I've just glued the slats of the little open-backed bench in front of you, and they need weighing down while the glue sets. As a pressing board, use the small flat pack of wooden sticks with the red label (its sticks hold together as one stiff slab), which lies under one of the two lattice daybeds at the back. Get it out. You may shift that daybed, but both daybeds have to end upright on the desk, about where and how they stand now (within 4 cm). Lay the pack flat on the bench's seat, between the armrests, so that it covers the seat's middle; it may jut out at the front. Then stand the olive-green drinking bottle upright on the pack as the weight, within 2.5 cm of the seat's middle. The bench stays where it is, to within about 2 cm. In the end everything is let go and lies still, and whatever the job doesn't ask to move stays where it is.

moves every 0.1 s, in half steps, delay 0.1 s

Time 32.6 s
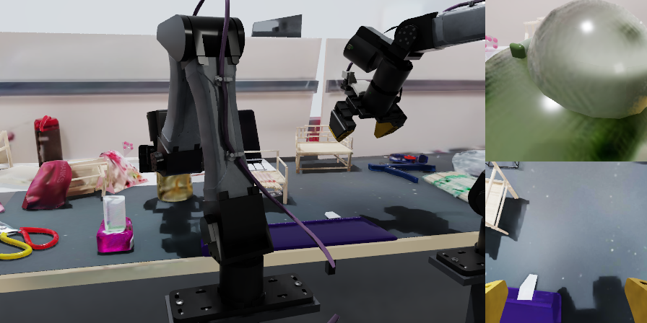C515 R564544471483582555594497534092 L459562493491522597600499510093

R505460504513490512500
R498464499514490510500
R494466498512492510500
R490468497512492510500
R490468499511492512500
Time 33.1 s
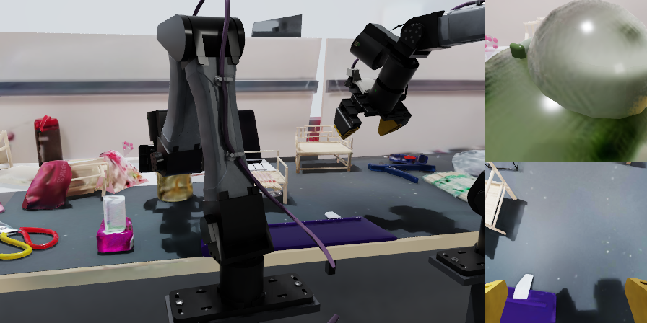C515 R566543472481582555593497536092 L459562493491522597600499510093

R492468500511494512500
R492468500511494512500
R492468500514494510500
R492468500514494510500
R492468500514494510500
R492466500513494512500
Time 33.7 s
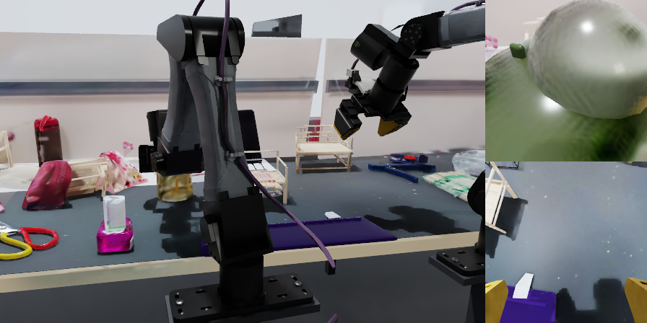C515 R566543472481582554593497536092 L459562493491522597600499510093

R490464499513494512500
R490464499513494512500
R492466500513494512500
R492466500513494512500
R492466500513494512500
R492464500513496512500
R491466502513496512500
R491470502512496510500
R491476502509496507500
R492478500509496507500
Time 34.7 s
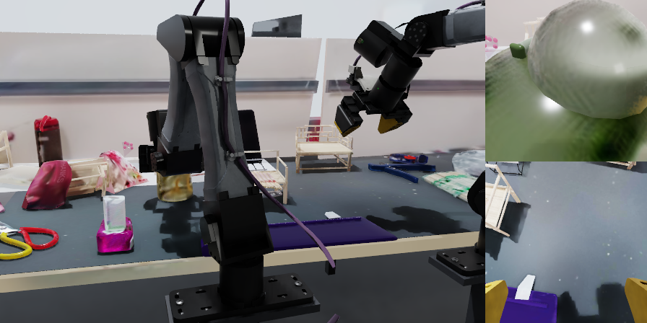C515 R566541472479580556593498537092 L459562493491522597600499510093

R492480500507496506500
R492480500507496506500
R492480500509496507500
R492478500509496507500
R492480500507496506500
R492480500507496506500 L500502500500500500460
R492480500507496506500 L500502500500500500460
R492480500509496507500 L500502500500500500460
R492480500507496506500 L502502501500500500460
